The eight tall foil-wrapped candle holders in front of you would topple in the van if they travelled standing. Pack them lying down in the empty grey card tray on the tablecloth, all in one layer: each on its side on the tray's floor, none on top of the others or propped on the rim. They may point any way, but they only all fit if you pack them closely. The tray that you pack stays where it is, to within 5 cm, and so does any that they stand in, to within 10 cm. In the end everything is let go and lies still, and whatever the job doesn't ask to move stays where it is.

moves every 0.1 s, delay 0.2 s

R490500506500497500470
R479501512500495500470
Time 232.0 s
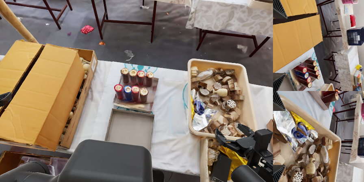C564 R605687300483557580598502519108e555679198 L391620318547559566582499443108e359619211

R471500518500493500474
R469499520500492500487e510496497
R469498520501492500500e514495496
R469500517500492499500
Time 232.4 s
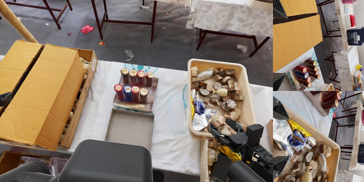C564 R595687307476557579596502528079e556679198 L391620318547559566582499443108e359619211

R468500518500492500500
R468498520500492500500
R479498514500495499500
R478498514500495499500e511497503
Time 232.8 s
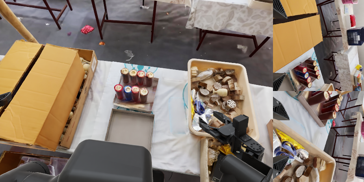C564 R582688314467557576592502538079e560678199 L391620318547559566582499443108e359619211

R473498517500494500500e513497506
R468497519501492500500
R478497514501494500500
R478499514500495500500
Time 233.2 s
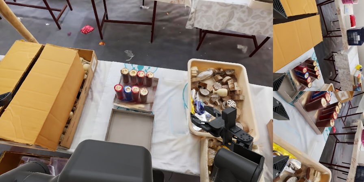C564 R572687320462557573589502545079e563677202 L391620318547559566582499443108e359619211

R473499517500494500500
R467498519500492500500
R480498513500495499500
R480498514501495499500
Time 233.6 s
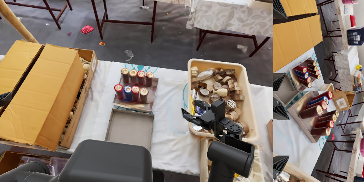C564 R561687326455557569585502553079e565678208 L391620318547559566582499443108e359619211

R474499517500493500500
R471499518500492500500e510497519
R472499518501491500500e510496521
R471500518500490499500
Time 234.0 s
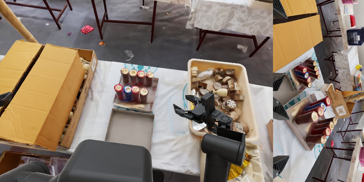C564 R551686332449556565580502560079e567677215 L391620318547559566582499443108e359619211

R478499514500493500500
R478498514500492500500
R474501516500490500500
R474500516501488500500
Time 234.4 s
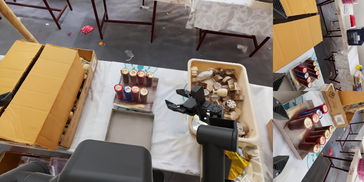C564 R541686338442556559572502569079e570676223 L391620318547559566582499443108e359619211

R477501514500488500500
R482502512500489499500
R484501510501489499500
R488502508500489500500
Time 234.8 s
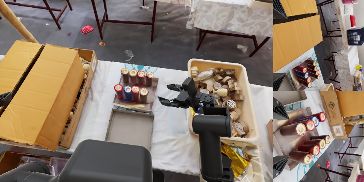C564 R532687344433556548559501581079e572674232 L391620318547559566582499443108e359619211

R490502507500489500500
R492502507500489500500
R493502505500488500500
R495502505500489499500
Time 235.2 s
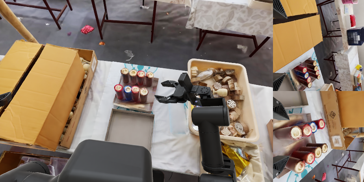C564 R526688346425556537545501589079e573671239 L391620318547559566582499443108e359619211

R496502504500489499500
R496501503500489500500
R497502504500489500500
R497502504500489500500
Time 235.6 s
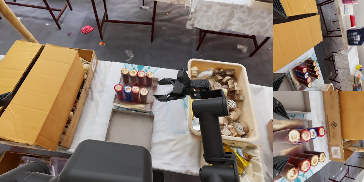C564 R524689347420556524529501596079e574667246 L391620318547559566582499443108e359619211

R496502503500489500500
R498501502500494500500
R498501502500494500500
R497503501500491500500e505485516
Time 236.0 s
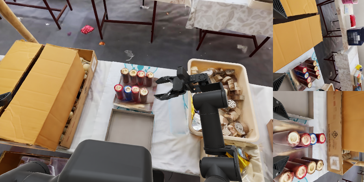C564 R523690348418556513516500599079e575663253 L391620318547559566582499443108e359619211

R498502503500494500500e507486512
R502504503500496498500
R500504501501495499500
R499502500500497500500
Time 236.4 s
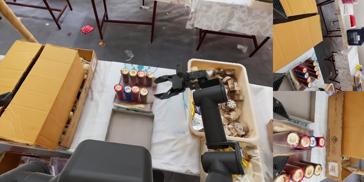C564 R522691349417556505506500600079e575659257 L391620318547559566582499443108e359619211

hold
Re505495501
Re505496500
R502501500
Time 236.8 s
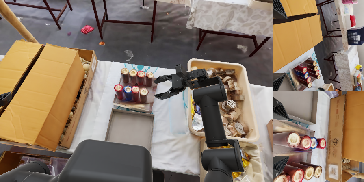C564 R522691349417555503504500600079e575658259 L391620318547559566582499443108e359619211

R500501500
hold
hold
hold
